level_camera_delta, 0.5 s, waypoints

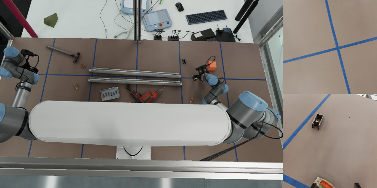R 526 1550 793, -5 82 56, 92 -18 35, 62. L -831 1375 719, -11 99 7, 96 13 -27, 88. Camera 1598, 2 93 36, 100 -2 0

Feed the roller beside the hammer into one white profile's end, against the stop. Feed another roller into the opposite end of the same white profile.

R509498501473454483501
